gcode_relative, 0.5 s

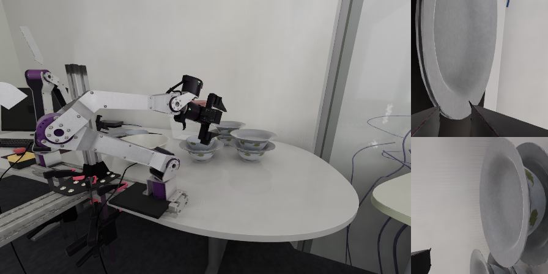R 242 -405 231, 85 -40 -35, -32 14 -94, 89. L 385 417 93, 89 18 -42, 41 9 91, 17. Camera -372 -583 348, 90 36 -27, 37 -93 0

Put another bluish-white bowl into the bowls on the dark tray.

T1 G91 G1 X0.0 Y0.0 Z0.0 A0.0 B0.0 C0.0 S89.0
T2 G91 G1 X-8.3 Y-69.5 Z18.2 A-0.8 B3.5 C-8.3 S36.4
